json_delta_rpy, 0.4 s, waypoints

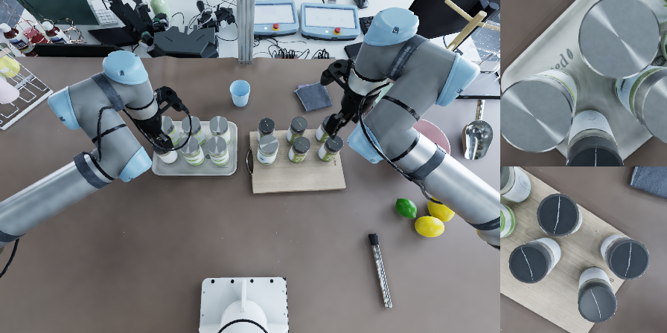R 531 -294 209, -12 -8 -99, 57 -82 0, 88. L 530 273 119, -10 10 -99, -68 -74 -1, 74. Camera 197 -10 814, 34 -2 -94, -1 -100 1

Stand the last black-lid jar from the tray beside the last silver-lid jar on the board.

{"right": {"position": {"x": -1.2, "y": 1.1, "z": -0.2}, "rotation": {"roll": 0.2, "pitch": -0.2, "yaw": 55.5}}, "left": {"position": {"x": 0.3, "y": -2.3, "z": -25.4}, "rotation": {"roll": 0.0, "pitch": 0.1, "yaw": -0.1}, "grip": 0.38}}
